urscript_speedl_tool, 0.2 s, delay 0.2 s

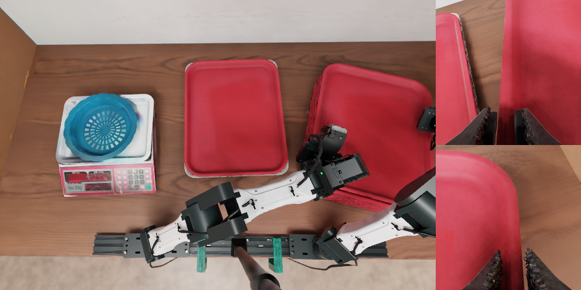R 639 783 356, 31 69 66, 95 -15 -28, 14. L 266 760 264, 15 56 81, 94 17 -29, 12. Camera 916, -2 95 31, 100 2 0

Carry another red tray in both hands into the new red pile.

speedl(in_tool([-0.019, -0.006, 0.020, 0.00, -0.02, -0.02]), a=5) # right
rq_move(255) # right
speedl(in_tool([-0.027, 0.005, 0.016, 0.00, 0.00, 0.00]), a=5) # left
rq_move(255) # left
